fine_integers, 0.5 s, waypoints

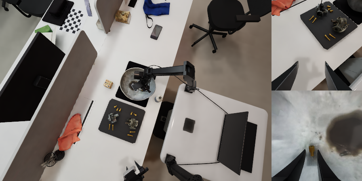R 384 -153 33, -3 37 -93, 74 -62 -26, 28. L 286 377 168, 54 -39 -74, -58 -81 0, 60. Camera 378 61 967, 6 -19 -98, -94 -34 1
38391,-15333,3276,-25400,-11346,-1813,2817,28625,37714,16823,26147,-8397,10029,5954

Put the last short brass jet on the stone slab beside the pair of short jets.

38521,-14827,2223,-25439,-11334,-1848,2412,28637,37715,16850,26151,-8396,10014,6020
